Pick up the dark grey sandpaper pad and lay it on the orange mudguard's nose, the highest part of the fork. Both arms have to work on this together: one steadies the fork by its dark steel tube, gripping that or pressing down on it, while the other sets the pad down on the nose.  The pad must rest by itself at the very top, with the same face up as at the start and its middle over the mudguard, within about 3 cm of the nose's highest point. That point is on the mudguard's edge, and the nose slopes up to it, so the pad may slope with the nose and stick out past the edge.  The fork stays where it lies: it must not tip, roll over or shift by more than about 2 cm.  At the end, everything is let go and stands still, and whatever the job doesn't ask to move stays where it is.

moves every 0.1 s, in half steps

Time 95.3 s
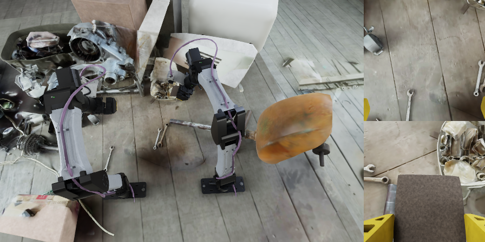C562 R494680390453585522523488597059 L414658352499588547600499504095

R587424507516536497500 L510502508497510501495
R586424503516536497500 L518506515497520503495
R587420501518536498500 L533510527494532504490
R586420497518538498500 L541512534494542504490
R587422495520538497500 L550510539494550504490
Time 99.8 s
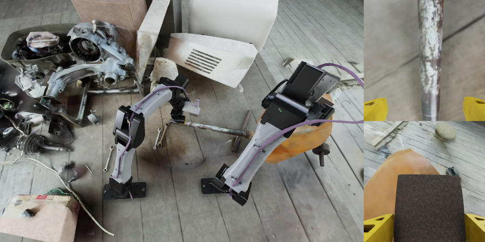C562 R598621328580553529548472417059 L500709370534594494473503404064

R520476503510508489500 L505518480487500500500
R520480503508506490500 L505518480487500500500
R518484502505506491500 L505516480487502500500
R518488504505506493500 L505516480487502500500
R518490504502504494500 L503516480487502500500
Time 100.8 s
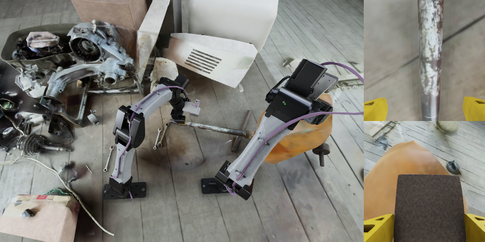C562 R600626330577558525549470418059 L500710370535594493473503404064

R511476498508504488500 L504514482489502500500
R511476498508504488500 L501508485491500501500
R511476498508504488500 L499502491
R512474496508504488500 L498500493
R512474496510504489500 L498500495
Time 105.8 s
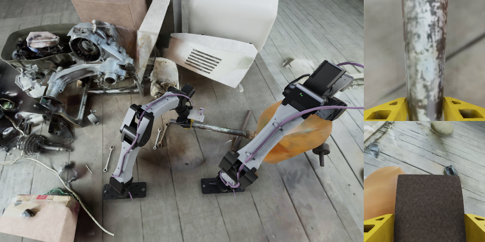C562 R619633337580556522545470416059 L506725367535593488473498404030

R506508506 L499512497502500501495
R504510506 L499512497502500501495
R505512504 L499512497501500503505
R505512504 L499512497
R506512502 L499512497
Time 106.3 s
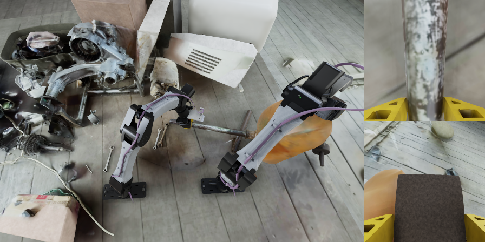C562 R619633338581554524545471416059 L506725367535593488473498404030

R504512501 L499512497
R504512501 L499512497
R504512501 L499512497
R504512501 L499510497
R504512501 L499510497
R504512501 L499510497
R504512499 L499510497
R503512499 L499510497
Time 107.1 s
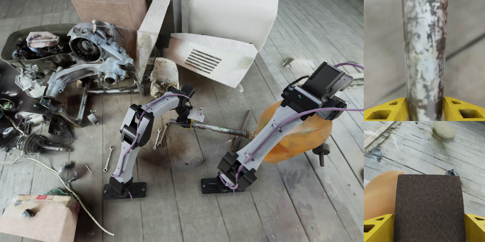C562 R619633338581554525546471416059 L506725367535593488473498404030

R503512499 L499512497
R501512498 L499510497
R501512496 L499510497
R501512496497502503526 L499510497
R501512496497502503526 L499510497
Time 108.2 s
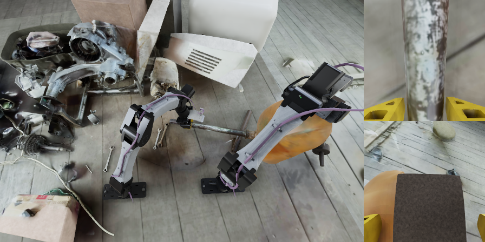C562 R619634339580554525546471416084 L506725367535593488473498404034

R475452491 L498506499501500503531
R459442483499502502500 L499492504502500501521
R438448472 L493472508502500501511
R429456466 L487452512
R433474461 L481428517504500499500
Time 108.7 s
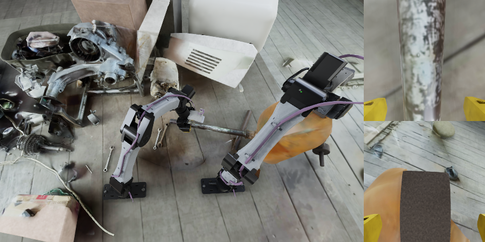C562 R613626337579557524547469417084 L507725367535593488473498404065

R440478460503504499500 L478418515
R452474462506504496500 L473424512
R461472467506504494500 L469424508504500499500
R470480477506504494500 L472426507
R476486483506502496500 L475424506506502496500
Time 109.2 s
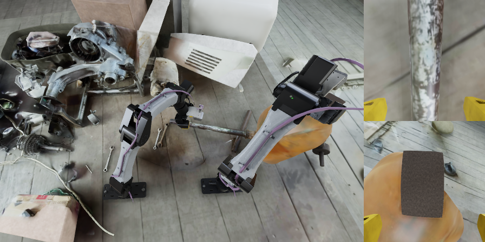C562 R605625332579557523547469417084 L504719368534593486473496404065

R479486486506502496500 L478422507508502494500
R482484485506502496500 L480424508508502494500
R483482488506502496500 L481428506508502494500
R485484488508502496500 L483430505508502496500
R484484490508502496500 L482432502506500496500
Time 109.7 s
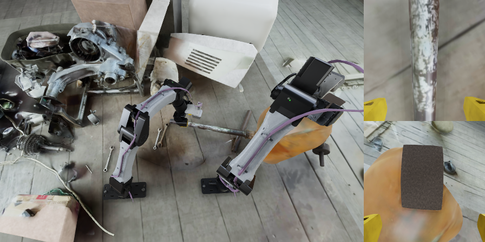C562 R604625330579558522547469417084 L503714368534593486472496404065

R486484491508502496500 L484440503505500498500
R486484491508502496500 L482448502
R490484492506502496500 L484452503505500498500
R489484494506502494500 L486454504505500498500
R489482494506502494500 L487454506508500496500
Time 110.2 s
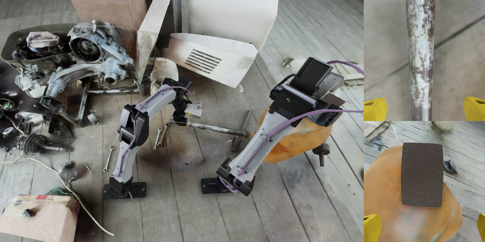C562 R603625330579558522547468417084 L502713368533593485473494404065

R491482495508502494500 L487454506508500496500
R494480494508502494500 L489456507508500496500
R494480494508502494500 L489456507508500496500
R494480494508502494500 L489456507508500496500
R492480493508502494500 L489456507508500496500
R494480494508502494500 L489456507508500496500
R494480494508502494500 L489458507508500496500
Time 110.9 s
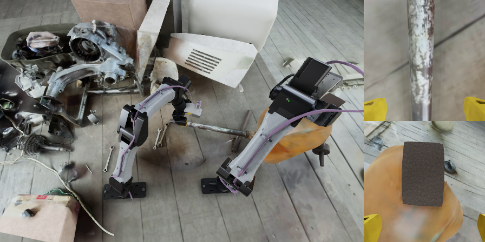C562 R603625330579558522547468417084 L502711368533593486473496404065

R494480494508502494500 L492468506508500496500
R492480493508502494500 L495484502
R492480493508502494500
R494480494508502494500 L498506499
R495482496506500496500 L498506499
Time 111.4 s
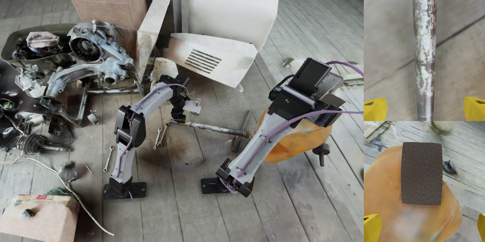C562 R602625329579557522546469417084 L501707369535593489473499404065

R496484499506500496500 L498506499
R496484499506500496500 L498506499
R496484499506500496500 L498506499
R496484499506500496500 L498506499
R496484499506500496500 L498506499
R496484499506500496500 L498506499
R496486499506500496500 L498506499
R497488497 L498506499
R498492499 L498506499
R502496501 L498506499
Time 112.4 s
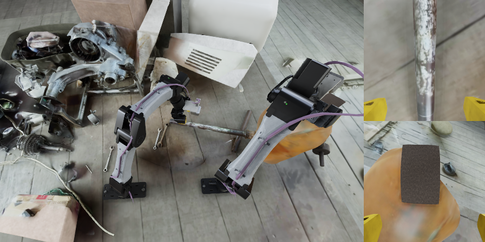C562 R601623329580556524546470416084 L501707369535593489473499404065

R503496503 L498506499
R503498503 L499506497
R503496503 L499506497
R503496503 L500504500
R503498503
R503498503
R503498503
R503498503
R503498503
R503498503
R503498503
R503498503
R503498503
R503498503
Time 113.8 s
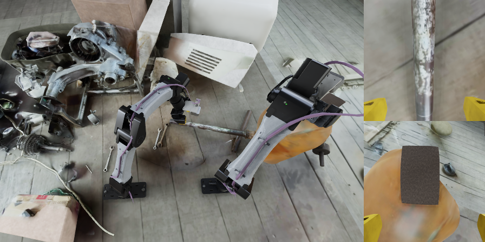C562 R602623329580555524546470416084 L501707369535593489473499404065

hold
hold
hold
hold
hold
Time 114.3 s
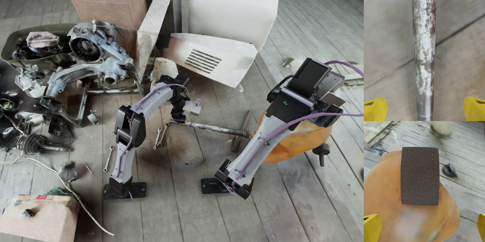C562 R602623329580555524545470416084 L501707369535593489473499404065

done
